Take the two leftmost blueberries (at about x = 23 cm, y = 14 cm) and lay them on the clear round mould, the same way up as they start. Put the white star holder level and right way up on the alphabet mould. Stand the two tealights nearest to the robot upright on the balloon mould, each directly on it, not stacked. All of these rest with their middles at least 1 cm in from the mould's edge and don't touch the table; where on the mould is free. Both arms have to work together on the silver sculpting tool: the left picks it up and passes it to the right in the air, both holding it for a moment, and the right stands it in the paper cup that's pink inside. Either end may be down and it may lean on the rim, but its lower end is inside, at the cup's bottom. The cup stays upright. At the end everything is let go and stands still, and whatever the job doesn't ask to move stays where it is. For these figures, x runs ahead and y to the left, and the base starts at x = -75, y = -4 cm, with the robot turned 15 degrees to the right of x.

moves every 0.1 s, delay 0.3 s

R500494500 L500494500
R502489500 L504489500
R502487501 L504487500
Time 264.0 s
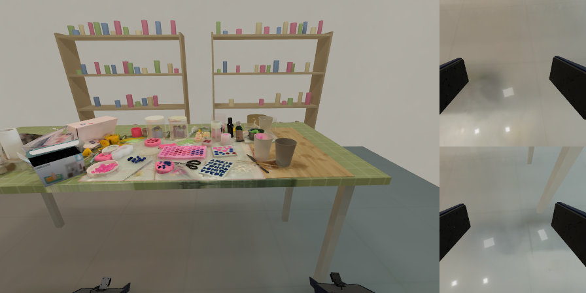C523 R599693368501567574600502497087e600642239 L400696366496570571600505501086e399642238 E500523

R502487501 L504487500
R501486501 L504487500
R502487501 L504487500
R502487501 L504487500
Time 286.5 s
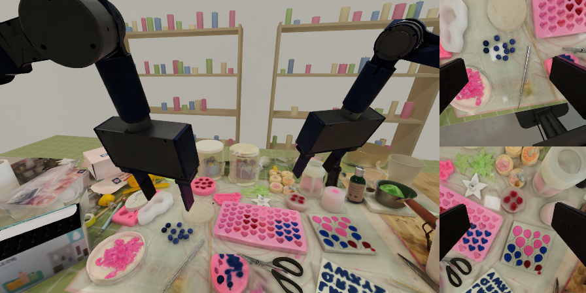C523 R557562365491593536596499527086e620510298 L471562335509597524594500466086e397506302 E500523

B518505504
B513504503
B509503502
hold
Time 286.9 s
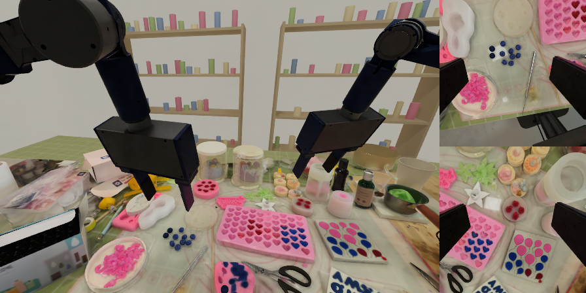C523 R563567360491593536597499526086e625515292 L477567331509597524594500465086e403512298 E500523

hold
hold
hold
E420597
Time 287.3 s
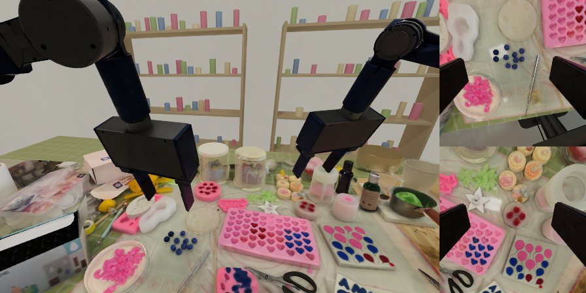C522 R557566362492593536597499525086e619513294 L470566333509597524593500464086e397510301 E500523

E420597
E465552
E495511
hold
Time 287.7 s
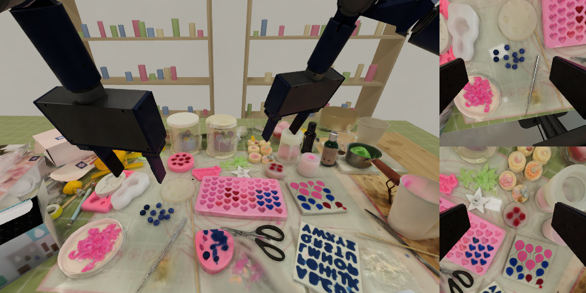C531 R541567369486593534591499541086e613514313 L460567326505597525598500480086e393511282 E490533

hold
R498500502e498501501
R494500510500497499500e491503504
R490501518500494497500e481506508
R487504523499492496500e473509511
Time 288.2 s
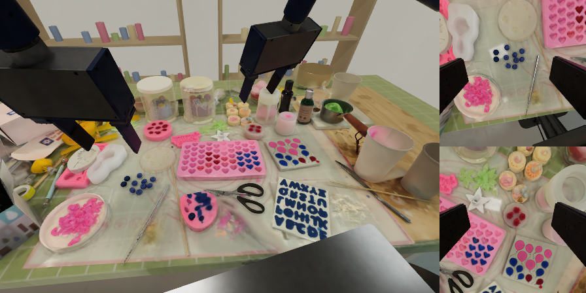C542 R521558375481593532585499552086e599506328 L446558322502597526600500493086e385502270 E484542

R486509525498491496500e468512512
R487516524496490495500e464515512
R487524520494489494500e460518511
R489529513492490494500e462518508
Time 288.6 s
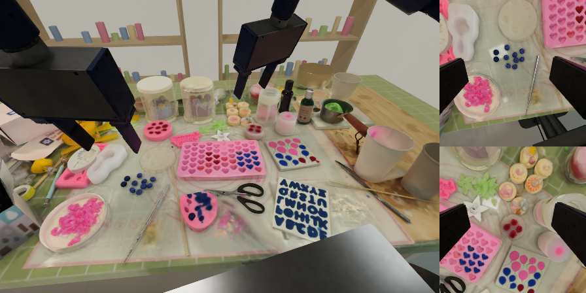C542 R516559383482594529579496561086e590509331 L446558322502597526600500493086e385502270 E484542

R493532507492491495500e466518506
R495532501492491496500e473516504
R497527498493493497500e477513502
R498516498496496498500e485508501
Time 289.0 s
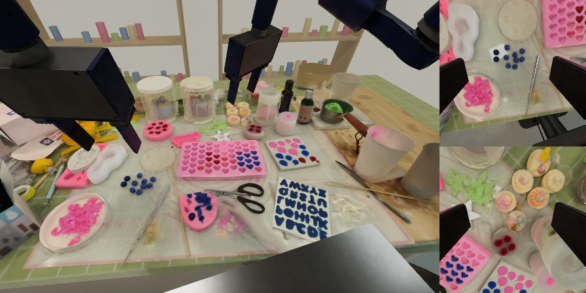C542 R512569391487597518568496573086e575516335 L446558322502597526600500493086e385502270 E484542

R499506499e492504500
hold
hold
hold
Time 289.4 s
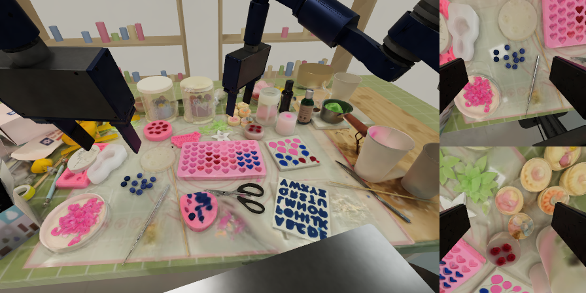C542 R511578391489599509561499579086e568520336 L446558322502597526600500493086e385502270 E484542

hold
R499505501500502500460
R498510501500503500460
R498512501500503500483
R498512501500503500500
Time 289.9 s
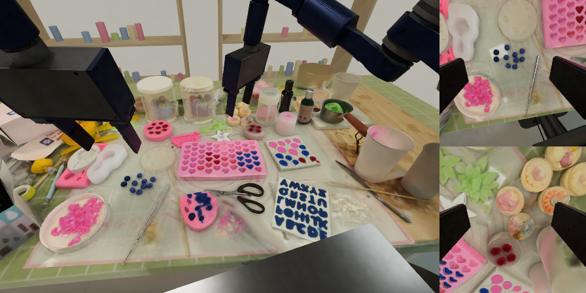C542 R510579390490599509562499579075e567521336 L446558322502597526600500493086e385502270 E484542

R498511501500503500500
R498512501500503500500
R498513501
R499513501
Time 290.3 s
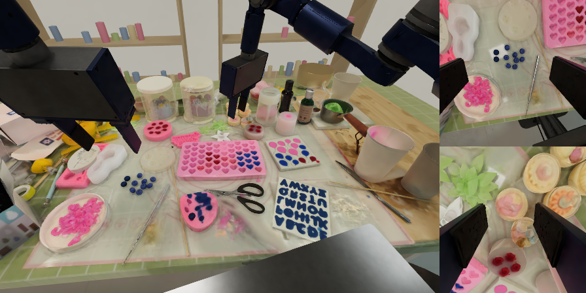C542 R509583391490599509565499576047e568523337 L446558322502597526600500493086e385502270 E484542

R499512501
R499511501
R499508501
R500505501
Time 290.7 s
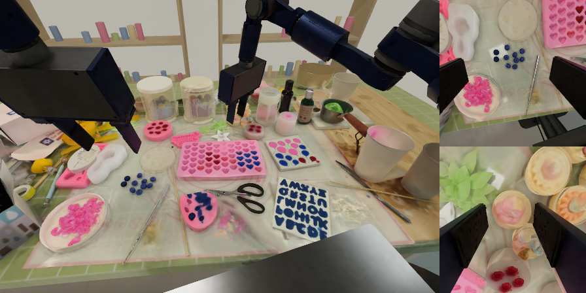C542 R509588391490599510566499575047e569525338 L446558322502597526600500493086e385502270 E484542

R500502500500500500487
R500501500500500500487
R500500500500500500494
R500500500500500500495
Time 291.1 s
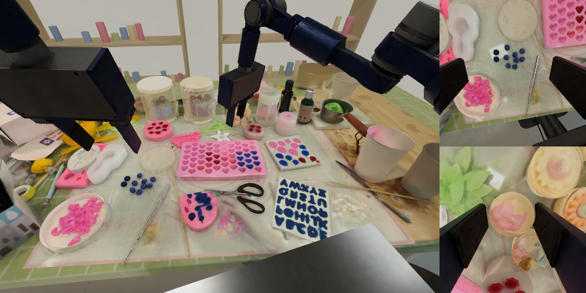C542 R508592391490599510566499575043e569527339 L446558322502597526600500493086e385502270 E484542

R500500500500500500495
R500494500500500500505
R500488499
R500486498
R500486498
R501486498
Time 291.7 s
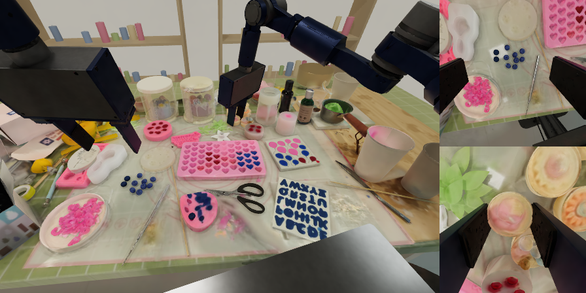C542 R509591391490599510567499574039e569527339 L446558322502597526600500493086e385502270 E484542

R500486498
R500486499
R500492499
R500498499
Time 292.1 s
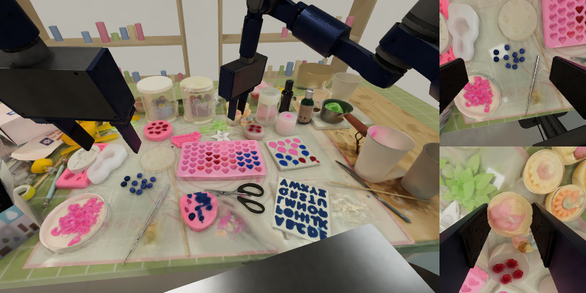C542 R509585391490599510567499574039e568524337 L446558322502597526600500493086e385502270 E484542

hold
hold
hold
R500498501e499498499
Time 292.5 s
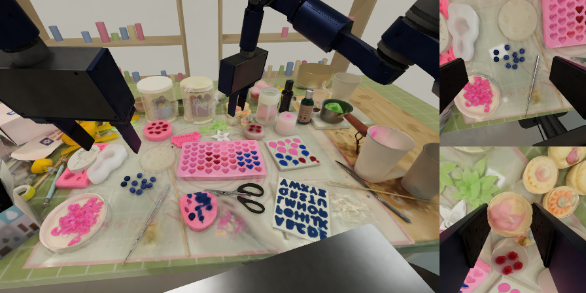C542 R509581390490599510567499575039e567522336 L446558322502597526600500493086e385502270 E484542

R501492502502501500500e503495498
R503485503505503501500e512491498
R505480502507504501500e519486497
R507478500508504501500e523483495
R509479496508505502500e527481494
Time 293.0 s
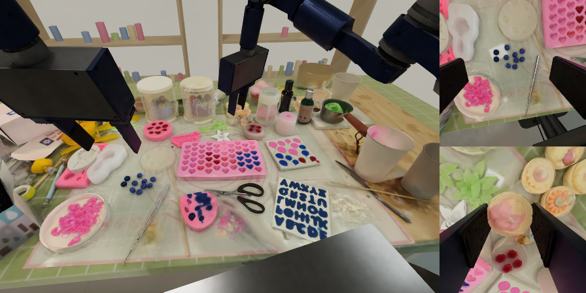C542 R509579391490599512568498574039e568520336 L446558322502597526600500493086e385502270 E484542

R514481490507506502500e532479491
R518487484506506501500e534478488
R523495477504507501500e536479486
R528503471501509501500e537480483
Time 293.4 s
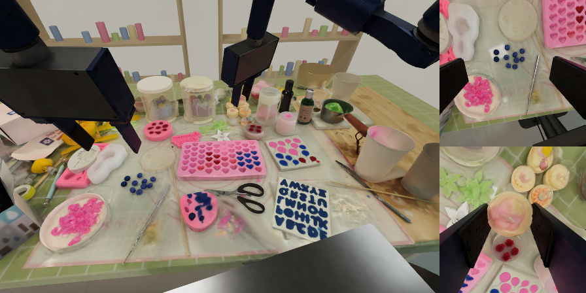C542 R512571390490597524573491568039e578513334 L446558322502597526600500493086e385502270 E484542

R532510466498510501500e537482481
R533515461496510501500e536485480
R536520458495511501500e535487479
R534523456493512501500e532490480
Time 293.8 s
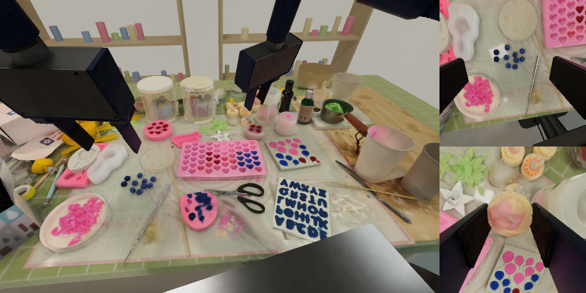C542 R523570379492595528581490557039e593504327 L446558322502597526600500493086e385502270 E484542

R534523457493512500500e529493481
R529521460493510500500e524495483
R524518465493509501500e520496485
R517513473495507501500e515498489
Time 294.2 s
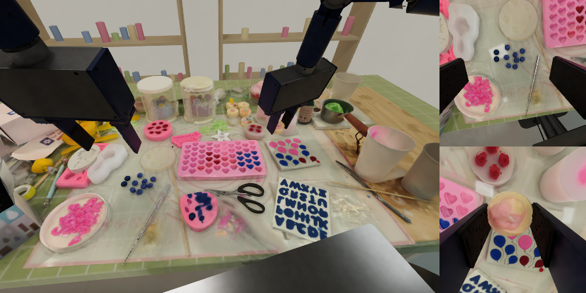C542 R538579361495598521590495543039e608499319 L446558322502597526600500493086e385502270 E484542

R510508484497504500500e508499494
R503503495e502500499
hold
hold
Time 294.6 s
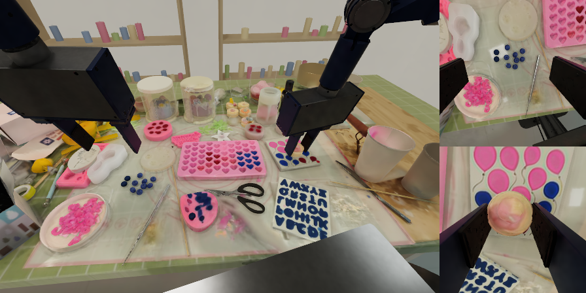C542 R547586348497599514595499532039e616498314 L446558322502597526600500493086e385502270 E484542

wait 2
R501505500
R500511500
R500509499
R500505500
R500502500500500500514
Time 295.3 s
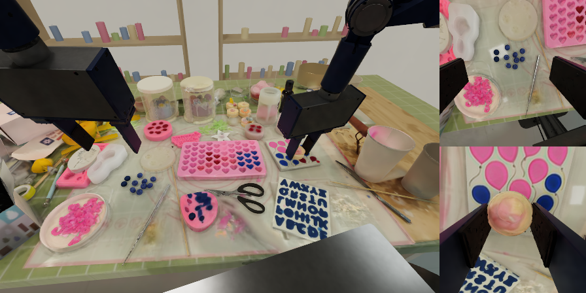C542 R548587347497599513595499531039e616498314 L446558322502597526600500493086e385502270 E484542

R500501500500500500508
hold
hold
hold
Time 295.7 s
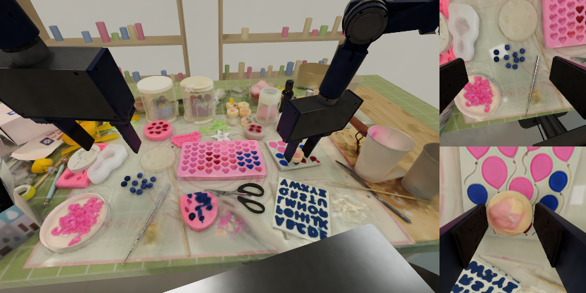C542 R548590346497599513595499531048e616498314 L446558322502597526600500493086e385502270 E484542

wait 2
R500494500
R500488500
R500486500
R500488500
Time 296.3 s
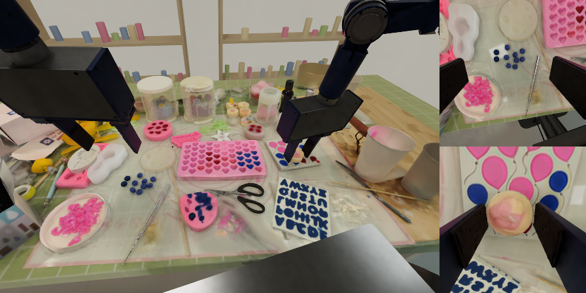C542 R548590346497599513595499531048e616498314 L446558322502597526600500493086e385502270 E484542

R498490504
R495491508
R494491508
R494491508
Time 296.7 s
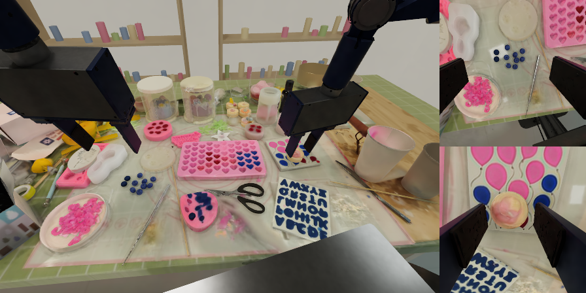C542 R548584347497599513595499530048e616497313 L446558322502597526600500493086e385502270 E484542

R494492509
R496495506
R499498502
hold
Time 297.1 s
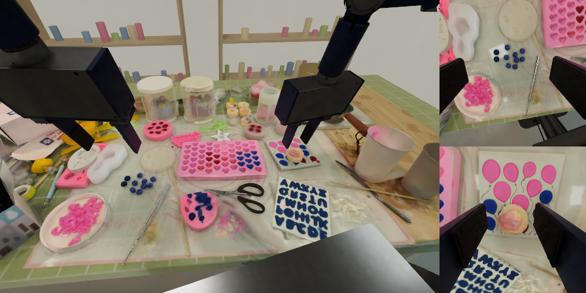C542 R545580351497599513595499530048e614497314 L446558322502597526600500493086e385502270 E484542

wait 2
R497500506501501500500e496500503
R488499521504505500500e485501509
R478499538507510499500e470503517
R469501550508514499500e459507523
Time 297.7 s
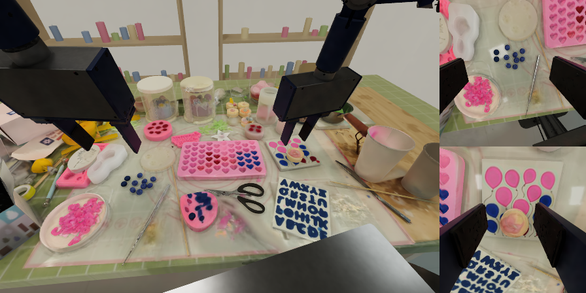C542 R544579352497599513595499530048e611497315 L446558322502597526600500493086e385502270 E484542

R465504552509515500500e454511524
R463506549509515501500e454515521
R464508542507514502500e456517518
R472509530505511502500e466515513
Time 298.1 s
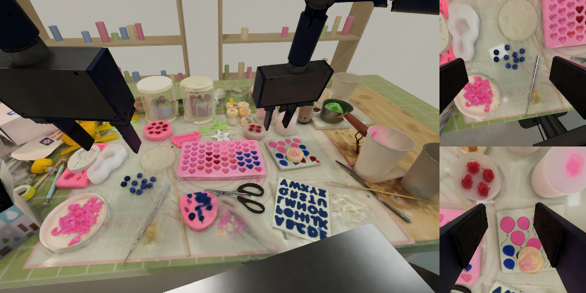C542 R534579370500597524599497513048e599499322 L446558322501597526600500493086e385502270 E484542

R482507517503507501500e479510507
R494503505e493504502
hold
hold
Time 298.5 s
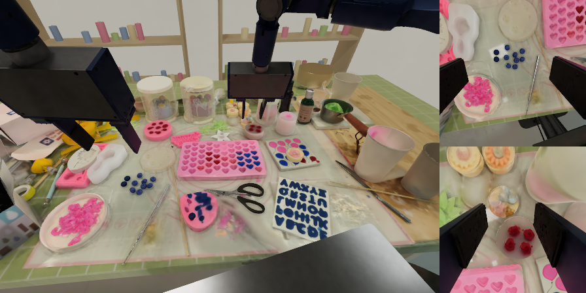C542 R520582385503594533600499495048e583504328 L446558322501597526600500493086e385502270 E484542

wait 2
R500505503
R500510506
R500511506
R500511505
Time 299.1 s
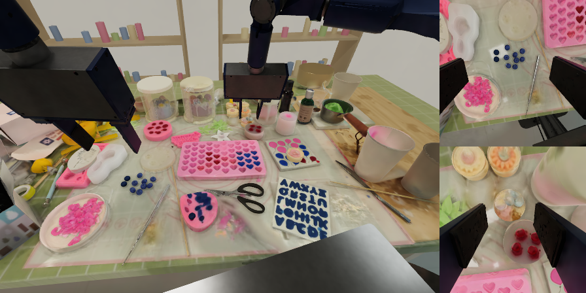C542 R519583386504594534600499493048e580506329 L446558322501597526600500493086e385502270 E484542

R500512505
R500511504
R500511504
R500507503
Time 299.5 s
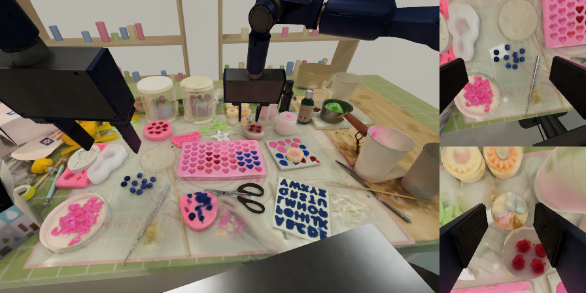C542 R519587388503594533600499493048e580508331 L446558322501597526600500493086e385502270 E484542

R500505501
R500502501500500500486
R500501500500500500486
R500500500500500500494
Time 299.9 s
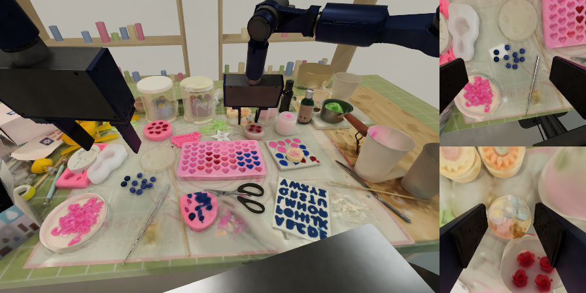C542 R519591390503594533600499493048e580510332 L446558322501597526600500493086e385502270 E484542

R500500500500500500495
R500500500500500500495
R501494499500500500505
R502488499
R502486499
R502486499
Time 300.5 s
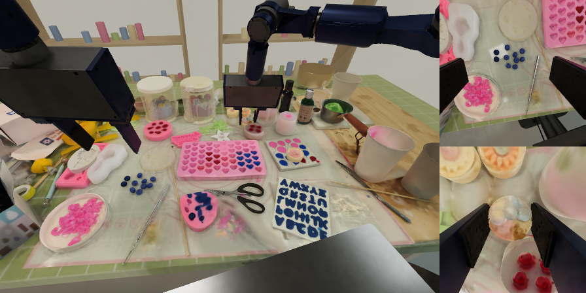C542 R519591390503594533600499493039e580510332 L446558322501597526600500493086e385502270 E484542

R502486499
R502486499
R502486499
R501492499
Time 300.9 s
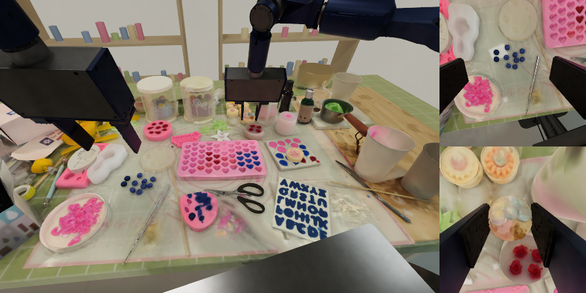C542 R520586390504594534600498493039e580508331 L446558322501597526600500493086e385502270 E484542

R500498500
hold
hold
hold
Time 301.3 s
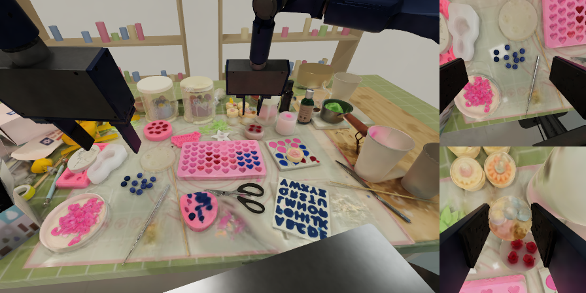C542 R521581389504594534600499493039e580506330 L446558322501597526600500493086e385502270 E484542

R500498498501498500500e503496497
R500495491503493499500e508486489
R503494481504488498500e513474478
R511497471503486498500e518465468
R522503464501487498500e522463460
R534507461499491499500e524464454
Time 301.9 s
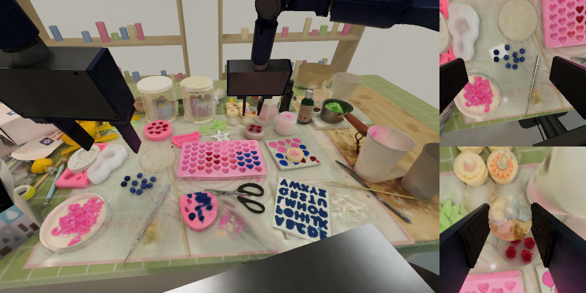C542 R521580388503593535600498497039e582503328 L446558322501597526600500493086e385502270 E484542

R541511460498496500500e523469452
R541511464497501502500e520476455
R534509472497503503500e516483463
R521505484499503502500e510491477
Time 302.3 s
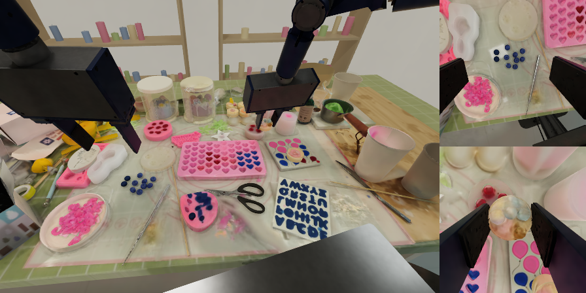C542 R532582371498593536599495517039e592487310 L446558322501597526600500493086e385502270 E484542

R507501494e504497491
R501500499
hold
hold
